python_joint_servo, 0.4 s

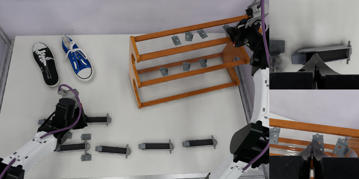R joints -20 112 111 -17 -38 -12, 557 -401 316, 91 33 -25, 34 -94 1, 2. L joints -21 87 38 1 3 -28, 320 159 33, 61 -29 -74, -1 -93 36, 0. Camera 7 2 1003, 41 -5 -91, -4 -100 4
right.servo_j([-0.352, 1.947, 1.935, -0.305, -0.668, -0.217])
right.gripper.move(0.002)
left.servo_j([-0.360, 1.515, 0.658, 0.024, 0.051, -0.483])
left.gripper.move(0.000)

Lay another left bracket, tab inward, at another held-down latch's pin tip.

right.servo_j([-0.353, 1.973, 2.043, -0.395, -0.670, -0.211])
right.gripper.move(0.000)
left.servo_j([-0.357, 1.526, 0.656, 0.000, 0.049, -0.478])
